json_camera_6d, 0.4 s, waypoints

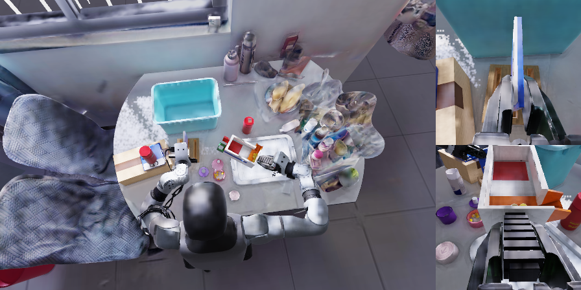R 178 62 945, -84 -25 48, 44 -83 35, 22. L -145 12 1013, -4 -63 78, 100 -4 2, 8. Camera 1068, -1 -37 -93
{"right": {"position": [0.178, 0.062, 0.945], "rotation": [-0.310, -0.506, -0.805, 0.445, -0.826, 0.347], "gripper": 0.022}, "left": {"position": [-0.145, 0.012, 1.013], "rotation": [-0.017, -0.779, -0.627, 0.999, -0.037, 0.019], "gripper": 0.008}}

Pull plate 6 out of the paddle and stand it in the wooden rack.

{"right": {"position": [0.178, 0.062, 0.945], "rotation": [-0.311, -0.505, -0.805, 0.444, -0.826, 0.347], "gripper": 0.000}, "left": {"position": [-0.143, 0.018, 1.025], "rotation": [-0.018, -0.784, -0.621, 0.999, -0.033, 0.013], "gripper": 0.000}}
